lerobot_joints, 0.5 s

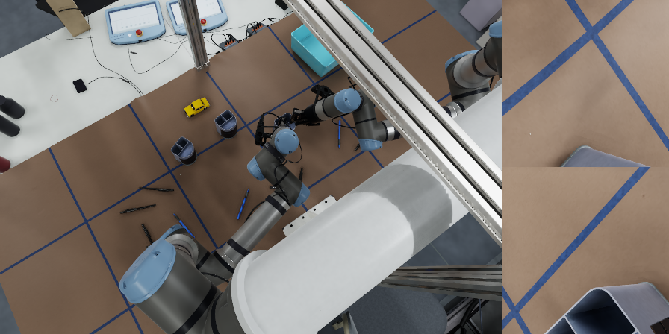R joints 28 -72 110 -62 91 117, 444 -151 142, 39 31 -86, -59 -63 -50, 25. L joints -21 -137 -93 -106 -84 -126, 440 -69 144, 41 -29 -87, 63 -59 50, 26. Camera 61 329 1361, 25 -17 -95, -56 -83 0
{"right_j1.pos": 28.4, "right_j2.pos": -71.5, "right_j3.pos": 109.9, "right_j4.pos": -61.6, "right_j5.pos": 91.1, "right_j6.pos": 117.3, "right_grip.pos": 29, "left_j1.pos": -21.2, "left_j2.pos": -137.3, "left_j3.pos": -92.6, "left_j4.pos": -106.3, "left_j5.pos": -84.2, "left_j6.pos": -126.5, "left_grip.pos": 30}

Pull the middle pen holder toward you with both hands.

{"right_j1.pos": 30.5, "right_j2.pos": -67.9, "right_j3.pos": 109.9, "right_j4.pos": -64.0, "right_j5.pos": 94.9, "right_j6.pos": 112.9, "right_grip.pos": 29, "left_j1.pos": -22.8, "left_j2.pos": -135.1, "left_j3.pos": -97.6, "left_j4.pos": -102.0, "left_j5.pos": -84.3, "left_j6.pos": -129.6, "left_grip.pos": 29}
